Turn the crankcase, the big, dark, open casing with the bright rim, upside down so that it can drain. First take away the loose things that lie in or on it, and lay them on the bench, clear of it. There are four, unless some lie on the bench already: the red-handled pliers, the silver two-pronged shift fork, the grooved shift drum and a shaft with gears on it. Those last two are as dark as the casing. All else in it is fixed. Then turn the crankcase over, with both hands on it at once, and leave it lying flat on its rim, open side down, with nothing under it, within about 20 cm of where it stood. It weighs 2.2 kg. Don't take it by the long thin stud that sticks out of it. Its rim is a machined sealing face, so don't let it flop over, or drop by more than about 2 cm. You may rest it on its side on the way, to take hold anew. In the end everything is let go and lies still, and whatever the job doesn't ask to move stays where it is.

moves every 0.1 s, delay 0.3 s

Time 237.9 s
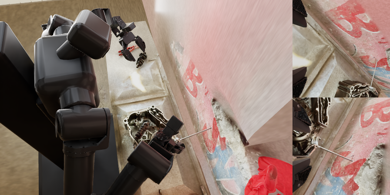C556 R531717342541578548573503432056e463679257 L493715461555573460435507424082e378672464

R456524500479499520500e560479515 L500506465504518504500
R464520508484496515500e545498525 L500507465504518504500
R471514517490494511500 L500506465505517504500
R474511520493494510500 L500506465504517504500
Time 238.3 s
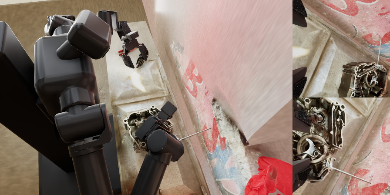C556 R513722347517594531573509432056e485668255 L493718447540578452419506442082e384666472

R486507512496497505500e519499515 L501503480502510502500
R489506510496498504500e519494512 L501503483502509502500
R487505510495497505500 L500504480503511503500
R483506513496496506500 L501504480503510503500
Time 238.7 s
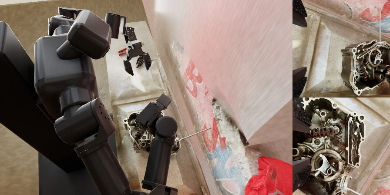C556 R502727353502598521576512436056e497670265 L493721435526582449408505461082e395662480

R492504507498498503500 L502502489502506501500
R494503506498499503500e514490506 L502501490501505500500
R493503506497499503500e517486507 L501501490501505501500
R495503504497498502500 L501502490501505501500
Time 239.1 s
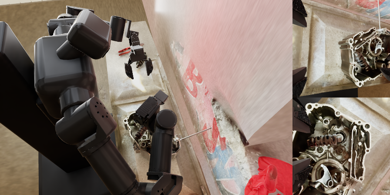C556 R497729357495599516577514438056e503670271 L493722427516585449404502473082e402663482

R494503504498499502500 L501502493501504501500
R496502504499499502500 L501501494501503501500
R496502504e512488505 L501501494501503501500
R496502503499499501500e515484505 L501501494501503500500
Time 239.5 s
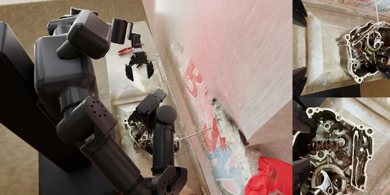C556 R494730359491599512578514439056e507667274 L493723424511586450402501480082e406665482

R498501501498499501500 L501501495501502500500
R496501503498499502500 L500501495501502501500
R498501503 L500501497
Re506492501
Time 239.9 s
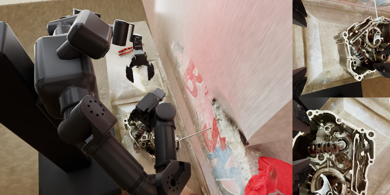C556 R492731360488599511578516440056e510665276 L493723421509586450401500483082e409667482

Re505492499
R502499499
hold
hold
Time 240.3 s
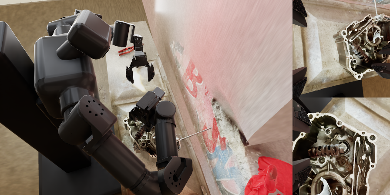C556 R491731361487599510578516440056e512664278 L493724420508587451401500485082e410667481

hold
hold
R503512499497496498495
R506525499494493497495
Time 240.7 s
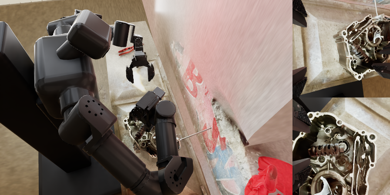C556 R491731361487599509578516440056e512664279 L493724421508587451401500485082e410667481

R503530499494493498500
R502529498495495499500e510496517
R500518498497498500500e511489510
R502514498
R500516500
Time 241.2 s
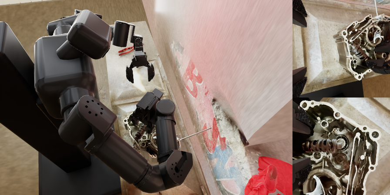C556 R492742361490599502584510446052e514666284 L493724421508587451401500485082e410667481

R496517499
R496510499e503496503
R497508500e505494503
R500508500
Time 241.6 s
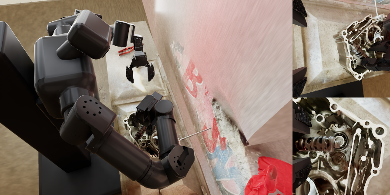C556 R494748360491600501584508446052e516664286 L493724421508587451401500485082e410667481

R498508499
R498507500
R498507500
R497507500
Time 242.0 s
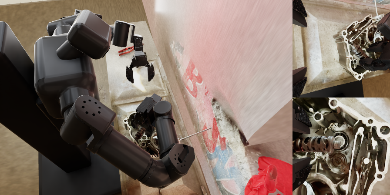C556 R493751360491600500584508446052e516664287 L493724421508587451401500485082e410667481

R497507500
R497506500e503497503
R498504500500499501460e503496502
R498504499500499500460
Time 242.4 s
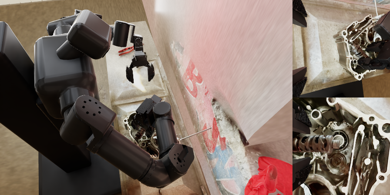C556 R493753360491600500584508446052e516664287 L493724421508587451401500485082e410667481

R500500500
R500500500500500500513
R500497500500500500512
R500498499500500500510
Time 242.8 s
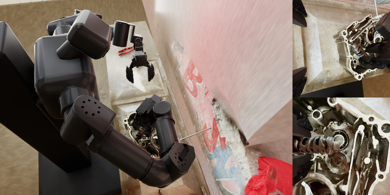C556 R493752360491600501584508447037e517663287 L493724421508587451401500485082e410667481

R501500500500500500505
R500500500
hold
hold
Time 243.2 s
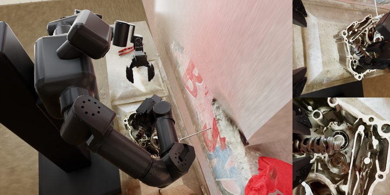C556 R493751360491600500584508446047e517663287 L493724421508587451401500485082e410667481

R500502501500500500496
R500503501501500501500
R500504501
R500504501501500502500
R500504501
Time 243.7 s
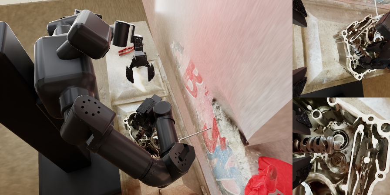C556 R493752361491600501584509446046e517663287 L493724421508587451401500485082e410667481

R500504500
R500500500
hold
hold
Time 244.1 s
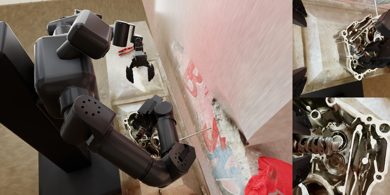C556 R493752361489599502584511447046e517663287 L493724421508587451401500485082e410667481

hold
R499501500500500500460
R499501500500500500460
R498501500500500501462
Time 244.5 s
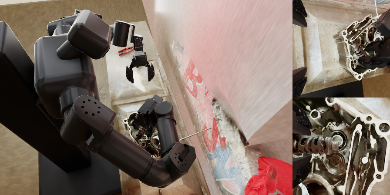C556 R494752361489599502584510447045e517663287 L493724421508587451401500485082e410667481

R497501499500500501463
R497501499500500501463
R497501499500500501463
R497501500
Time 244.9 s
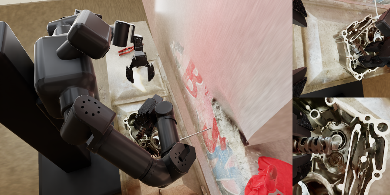C556 R494752361489599502584510447037e517662287 L493724421508587451401500485082e410667481

R497501500
R498501499
R498501499
R497501500
R497501500
R498501499
R498501499
R499492499
R500482499
R503475500
R505474502
R504484502
R503494502
R501498501
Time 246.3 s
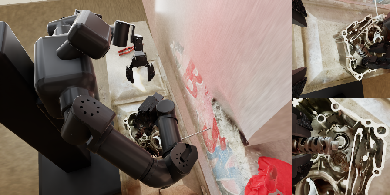C556 R494744360488599501584511447037e518660286 L493724421508587451401500485082e410667481

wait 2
R502484500
R504470499
R505478501
R509484492500499499490
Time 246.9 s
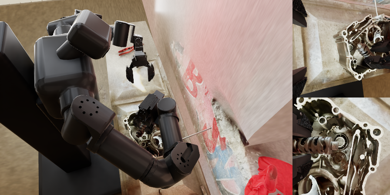C556 R494740360488599501584511446037e519657285 L493724421508587451401500485082e410667481

R512482481499498501490e504474487
R518488475499498500490e502474483
R519496471498497500490
R516501468497497501490
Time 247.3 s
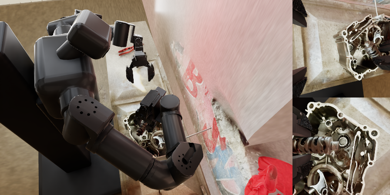C556 R497731357487599501584512447037e520652282 L493724421508587451401500485082e410667481

R517501469498498501490
R517500470498498501490 L504501489
R518500470498498501490 L507502479
R518500470499498501490 L508502470501500500500
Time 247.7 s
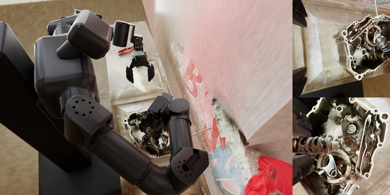C556 R504730344486599498586511451037e519645275 L493724421508587451401500485082e412668481

R518500470498498501490 L510503468
R516500470 L510503465502500500500
R516500470498498501490 L510503467
R516500469498498501490 L509502466501500500500
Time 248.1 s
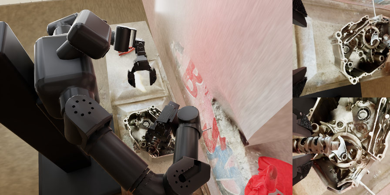C556 R512730332485599495588511454037e516643270 L497725411508587452401500483082e419674477

R515500470498498502490 L509503468
R516501469498498502490e496488492 L509504467502500500500
R516502471498498501490e498477492 L510504468
R515506472498498500490 L510503467502500501500
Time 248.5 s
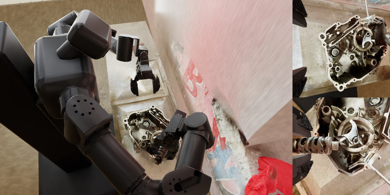C556 R519730319484598491590511457037e513641265 L501727398508589454402500482082e431680470

R512513474498498501490 L510504469
R507523481 L510503468502500500500
R504529487 L510504469
R500533491 L510504468502499500500
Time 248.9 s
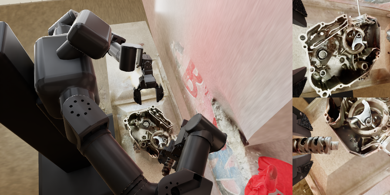C556 R526734308484598489591510459037e512637263 L505728385508590457402499481082e444683461

R500534492e503504504 L510504469
R500534494e505504506 L510504469502499500500e519505468
R501531492 L511504470e517504466
R500518495 L505503480
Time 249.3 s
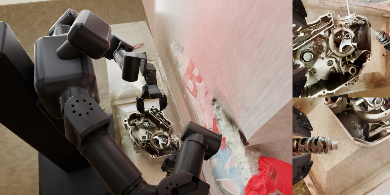C556 R529747304484598489591511459037e511640263 L509730372508591459402499480082e454685450

R496515497 L505502484501499500500
R498517498 L507503483
R497518498 L506502480502500500500
R497511497 L504502490
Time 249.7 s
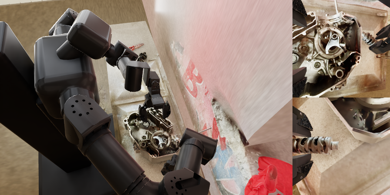C556 R530755303484598489591510459037e513642265 L513731363508592461403499478082e460686440

R498504498500500501515 L504501492e500503488
R499502499500500501515e503495502 L504502492e499504487
R498502499500500500513e504494503 L501502489
R501501498499500500507 L502502492
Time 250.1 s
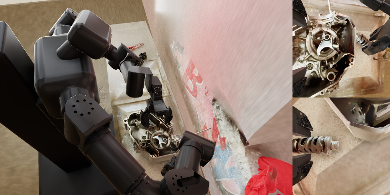C556 R530759303483598489591511459038e513643266 L515731357509592463403500478082e464685434

R499500497 L502502494
R499501499 L501502494
L501501494501499500500
L500502494
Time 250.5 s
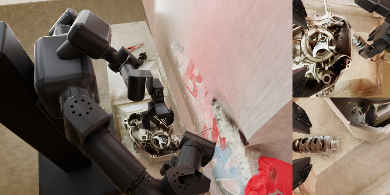C556 R529760303483598489591511459051e514642266 L516732354509592463403500478082e464686430

L501501495
L501501498
hold
hold
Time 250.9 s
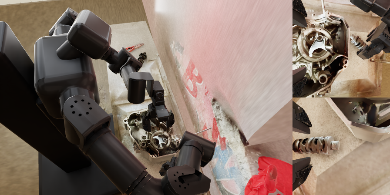C556 R529760302482598488590511459051e514642267 L516732351509593463403500477082e465686428

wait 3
L502512496
L504523492500499500500
L501526490
L500522491
L499518493
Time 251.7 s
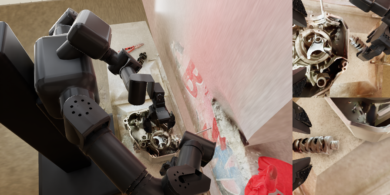C556 R529760302482598488590511459051e514642267 L518737350510593464403501476082e463687426

L499510495
L499508496
L500508495
L499509496
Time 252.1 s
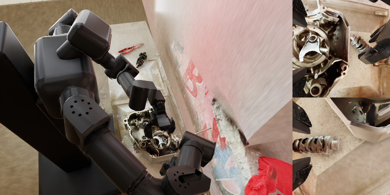C556 R529760302482598488590511459051e514642267 L518744347509593464403501476082e460690422

L499507496
L499506497
L500505497
L501504497
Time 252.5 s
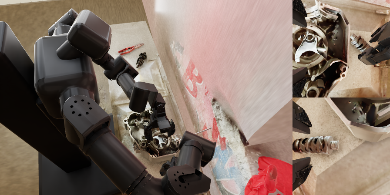C556 R529760302482598488590511459051e514642267 L519748346510593464403500476082e459691421

L501504498
L500503499
L500501499500500501460
L500500499500500501460
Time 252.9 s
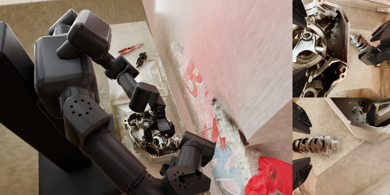C556 R529760302482598488590511459051e514642267 L519750345509593464403500476082e460690422

L501499500500500500460
L500500500500500500460
L499500500500500500460
L499500500500500500460
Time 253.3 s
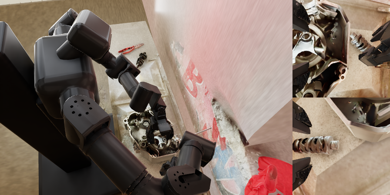C556 R529760302482598488590511459051e514642267 L519750345509593464403500476064e462689422

L499500499500500500460
hold
hold
hold
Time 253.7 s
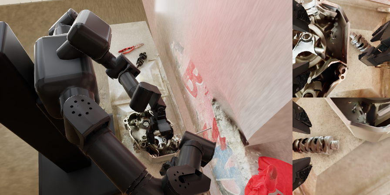C556 R529760302482598488590511459051e514642267 L519750345509593464403500475064e462689422

hold
L500485500
L500470501
L504476500
L503477503
L499471508
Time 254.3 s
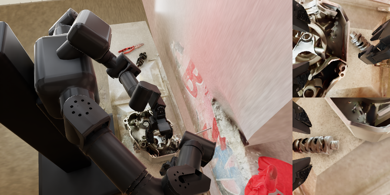C556 R529760302482598488590511459051e514642267 L518745345508593464403499475064e464687423

L502471507
L500484518
L497493529500501499490
Re502494501 L497498536
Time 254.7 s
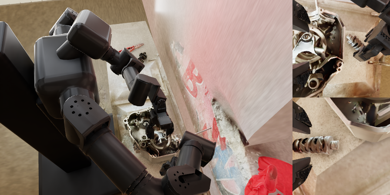C556 R529760302482598488590511459051e514642267 L518735347508593464403499476064e467684427

Re502494501 L498497535
R501485498 L497498534499501499490
R500470499 L496499534
R503468503502494500488 L495501534
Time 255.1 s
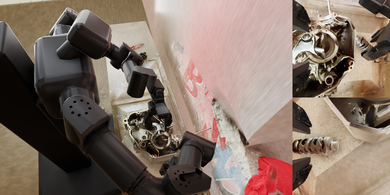C556 R529760303482598488590512459051e514640266 L516733360508593464403500477064e465683437

R503472506504489500488 L495500534500501500490
R498481505505486502491 L495500534
R497488503505483503500 L495500534
R495491504505482504500 L494500534
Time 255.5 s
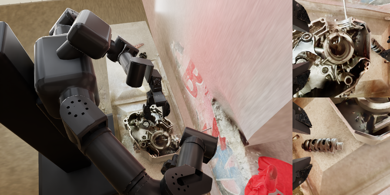C556 R530748303483598489593512466044e513636264 L514733374508593463402500478064e458682450

R495491504506482504500 L494500534500501501490
R496491503506482504500 L495500534
R495492502505482504500 L496500535
R495492502505482504500 L495502534500501499490
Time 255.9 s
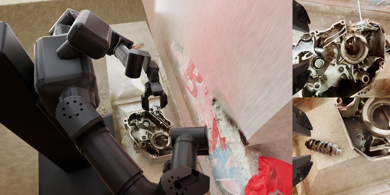C556 R531744304482598492598517493041e511631260 L511734388507593463402500480064e450680461

R495492502505482504500 L495503534
R496492503505483504500 L495506534499501500490
R496492503505483504500 L495507534
R496493503505482504500 L495511535500501500490
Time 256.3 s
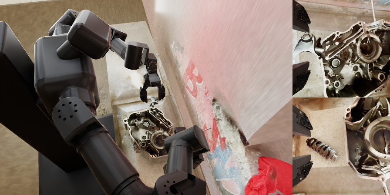C556 R531740306480598494596521521041e508627257 L509734402507593463402500481064e440677469

R496494503506482504500 L495512534501502500490
R497494503506483504500e493503494 L495515533501502500490
R498495503505483504500 L496516532500502500490e480495507
R497496505505483504500 L495517532500502501490e482495506
